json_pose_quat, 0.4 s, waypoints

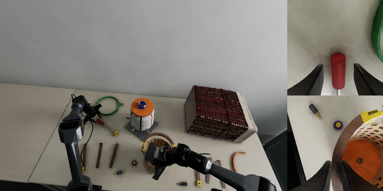R 139 -21 192, 14 40 -90, 94 -33 1, 13. L 452 369 35, 6 -28 -96, 83 -53 20, 39. Camera -111 36 962, 66 2 -75, 6 -100 3
{"right": {"position": [0.139, -0.021, 0.192], "rotation": [0.124, -0.795, -0.566, -0.180], "gripper": 0.013}, "left": {"position": [0.452, 0.369, 0.035], "rotation": [0.138, 0.873, 0.467, -0.039], "gripper": 0.039}}

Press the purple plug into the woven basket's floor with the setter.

{"right": {"position": [0.138, -0.021, 0.176], "rotation": [0.122, -0.799, -0.563, -0.172], "gripper": 0.000}, "left": {"rotation": [0.138, 0.873, 0.467, -0.038], "gripper": 0.040}}
